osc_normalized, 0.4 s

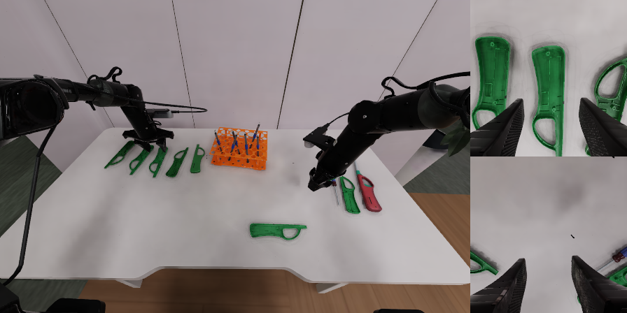R 320 -227 91, 9 9 -99, 68 -74 0, 44. L 488 301 53, 14 0 -99, 1 -100 0, 51. Camera 22 2 479, 71 1 -70, 2 -100 1

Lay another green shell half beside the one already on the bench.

[0.000, 0.000, 0.000, 0.000, 0.000, 0.000, 0.09, -0.003, -0.001, -0.177, 0.000, 0.001, 0.000, -0.01]
